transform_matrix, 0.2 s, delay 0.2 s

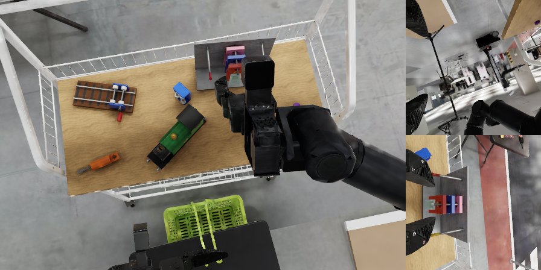R 485 -174 215, 74 -9 -67, -13 -99 0, 53. L 115 -84 127, -2 -99 -11, -37 -9 93, 94. Camera 205 -27 979, 23 -6 -97, -24 -97 0
right matrix: 0.659 -0.131 0.740 0.485 -0.090 -0.991 -0.095 -0.174 0.746 -0.004 -0.666 0.215; gripper: 0.053
left matrix: 0.931 -0.365 -0.022 0.115 -0.059 -0.090 -0.994 -0.084 0.361 0.926 -0.105 0.127; gripper: 0.094

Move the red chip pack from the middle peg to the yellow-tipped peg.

right matrix: 0.661 -0.134 0.739 0.489 -0.090 -0.991 -0.099 -0.175 0.745 -0.001 -0.667 0.212; gripper: 0.052
